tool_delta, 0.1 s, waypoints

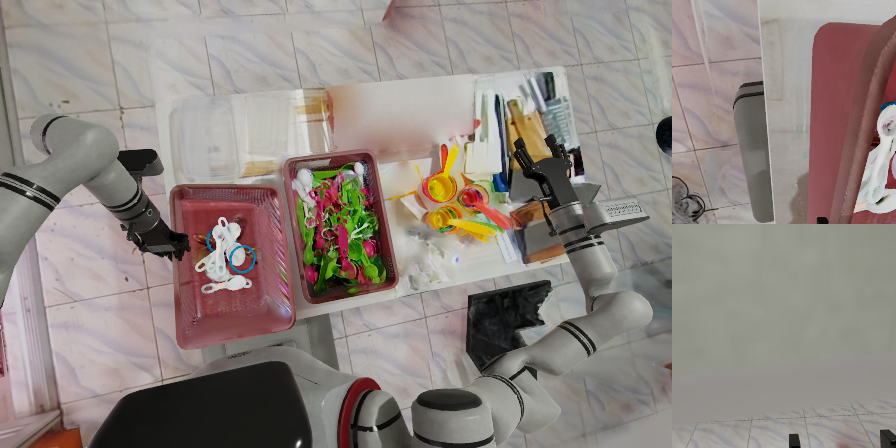R 501 568 206, -15 29 95, 99 -1 16, 63. L -210 752 -15, 15 87 -47, 99 -12 9, 7. Camera 866, 17 98 7, 98 -17 0

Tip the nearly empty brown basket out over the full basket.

R500500501500500500500 L491503461501501501493
